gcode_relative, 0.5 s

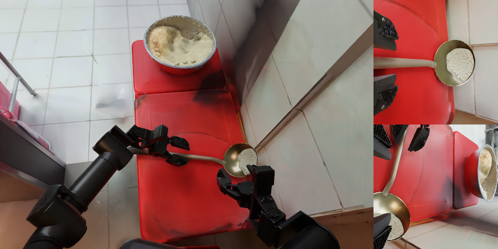R 377 -232 184, 80 10 -59, 12 -99 -1, 82. L 471 -87 41, -11 -86 -50, -99 12 1, 40. Camera 154 4 931, 45 -10 -89, -5 -100 8

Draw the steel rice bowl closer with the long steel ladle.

T2 G91 G1 X-0.4 Y-0.5 Z-16.0 A-0.1 B-0.6 C-0.2 S39.9
